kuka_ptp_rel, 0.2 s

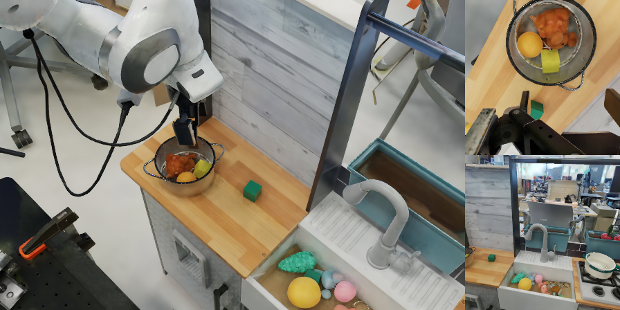R joints 30 47 -17 -103 13 152 61, 639 142 312, 7 -7 -100, 80 60 1, 79. Camera 255 -349 1078, 41 42 -81, 71 -70 0

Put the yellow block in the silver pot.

PTP_REL {A1 0.37, A2 -1.30, A3 -0.41, A4 -0.81, A5 -0.28, A6 -0.25, A7 0.06}
GRIP(88.2)
